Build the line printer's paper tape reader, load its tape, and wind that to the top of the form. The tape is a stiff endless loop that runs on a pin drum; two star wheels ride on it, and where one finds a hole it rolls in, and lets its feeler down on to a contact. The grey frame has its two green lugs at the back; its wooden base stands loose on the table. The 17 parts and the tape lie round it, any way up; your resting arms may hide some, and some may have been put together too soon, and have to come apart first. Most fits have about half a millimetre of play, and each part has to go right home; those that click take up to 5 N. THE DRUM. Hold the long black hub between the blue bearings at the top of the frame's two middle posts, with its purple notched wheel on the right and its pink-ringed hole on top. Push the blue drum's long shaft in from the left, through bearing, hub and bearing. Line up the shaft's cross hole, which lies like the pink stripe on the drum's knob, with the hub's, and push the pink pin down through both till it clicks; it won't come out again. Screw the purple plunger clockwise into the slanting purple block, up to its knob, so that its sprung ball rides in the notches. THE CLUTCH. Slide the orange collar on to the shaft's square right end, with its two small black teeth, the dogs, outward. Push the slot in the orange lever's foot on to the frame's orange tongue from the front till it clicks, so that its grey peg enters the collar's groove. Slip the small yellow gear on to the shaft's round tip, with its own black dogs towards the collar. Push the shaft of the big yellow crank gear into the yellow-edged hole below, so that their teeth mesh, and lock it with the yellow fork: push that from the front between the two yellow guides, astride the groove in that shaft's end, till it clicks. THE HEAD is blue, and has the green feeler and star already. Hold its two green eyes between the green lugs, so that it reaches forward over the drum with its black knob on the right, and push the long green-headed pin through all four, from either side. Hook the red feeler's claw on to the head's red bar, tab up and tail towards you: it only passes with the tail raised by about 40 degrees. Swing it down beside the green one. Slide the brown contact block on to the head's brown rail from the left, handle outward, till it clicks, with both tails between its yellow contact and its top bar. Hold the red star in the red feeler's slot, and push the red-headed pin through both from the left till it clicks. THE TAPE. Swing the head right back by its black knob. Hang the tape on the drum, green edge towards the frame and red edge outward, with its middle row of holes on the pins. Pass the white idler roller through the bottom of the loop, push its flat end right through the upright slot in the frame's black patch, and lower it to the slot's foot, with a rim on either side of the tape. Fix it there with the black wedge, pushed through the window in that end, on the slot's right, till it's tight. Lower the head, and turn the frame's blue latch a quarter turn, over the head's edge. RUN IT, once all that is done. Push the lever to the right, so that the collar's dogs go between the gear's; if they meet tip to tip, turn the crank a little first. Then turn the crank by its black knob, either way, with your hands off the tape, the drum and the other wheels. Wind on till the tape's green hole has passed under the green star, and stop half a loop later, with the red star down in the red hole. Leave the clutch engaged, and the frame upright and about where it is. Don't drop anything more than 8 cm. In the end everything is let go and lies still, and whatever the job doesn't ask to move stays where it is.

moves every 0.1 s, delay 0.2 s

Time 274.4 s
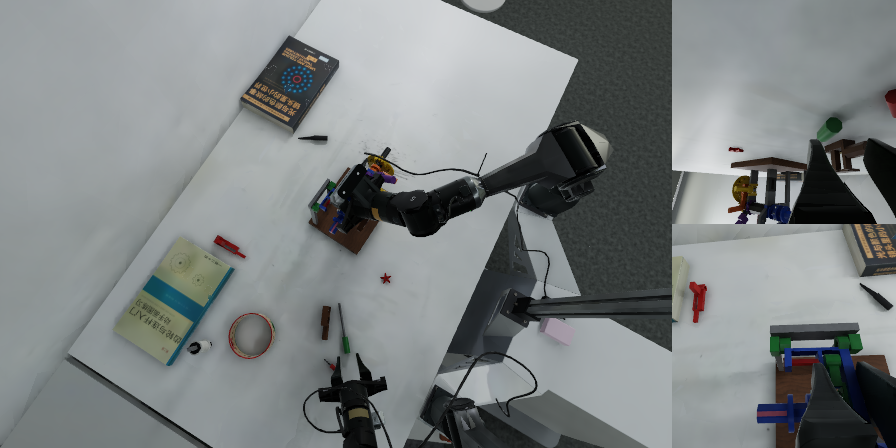C575 R500681312442571540558502581026 L506713225494574566401506484037

L499507507
L499507507
L499507506
L499505504
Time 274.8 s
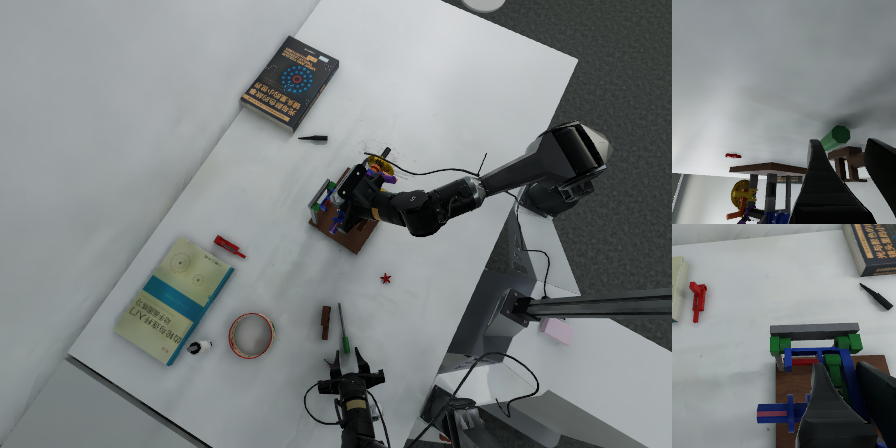C575 R500681312442571540558502581026 L505716228493575566401505484037

L499505504
L499505505
L500504504
L500502502
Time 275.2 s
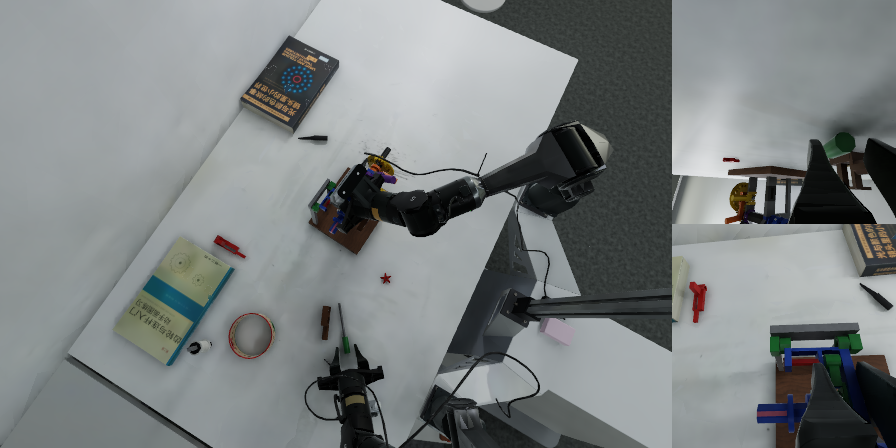C575 R500681312442571540558502581026 L505718229493575566401505484037

L500500501500500500470
L500500500500500500470
L501501500500500500483
L500500500500500500494
